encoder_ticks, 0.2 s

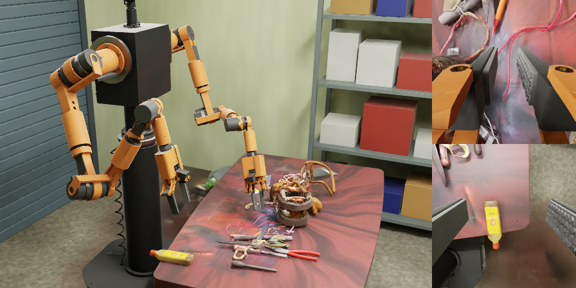R joints 122 -65 -83 -117 29 135 9, 370 -417 226, 25 -2 -97, -6 -100 0, 73. L joints -111 -99 147 -79 -11 68 38, 517 -30 69, 27 -40 -87, -95 4 -32, 20. Camera 938 -1681 939, -32 88 -34, 94 34 0
3432,1303,1108,711,2377,3581,2153,73,788,923,3719,1152,1917,2824,2475,20

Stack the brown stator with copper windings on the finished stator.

3432,1303,1108,711,2377,3581,2153,73,786,920,3720,1156,1919,2826,2473,22
